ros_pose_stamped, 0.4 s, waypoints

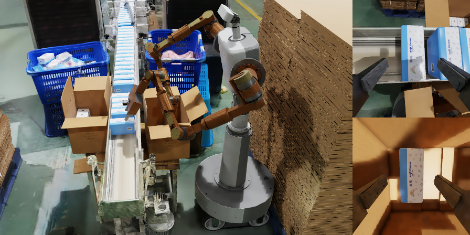R 360 -135 144, 31 2 -95, 6 -100 0, 69. L 572 73 469, 47 -11 -87, -2 -99 11, 73. Camera 458 1622 1490, -9 -82 -56, -99 10 0
right_pose: {position: {x: 0.3605, y: -0.1351, z: 0.1438}, orientation: {x: -0.987, y: -0.032, z: -0.156, w: 0.004}}
right_gripper: {position: 0.0692}
left_pose: {position: {x: 0.5720, y: 0.0734, z: 0.4695}, orientation: {x: 0.968, y: 0.004, z: 0.245, w: 0.055}}
left_gripper: {position: 0.0728}

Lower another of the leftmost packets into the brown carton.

right_pose: {position: {x: 0.3693, y: -0.1350, z: 0.2694}, orientation: {x: -0.987, y: -0.029, z: -0.156, w: 0.003}}
right_gripper: {position: 0.0681}
left_pose: {position: {x: 0.5076, y: 0.1267, z: 0.4722}, orientation: {x: 0.969, y: -0.003, z: 0.212, w: 0.126}}
left_gripper: {position: 0.0512}
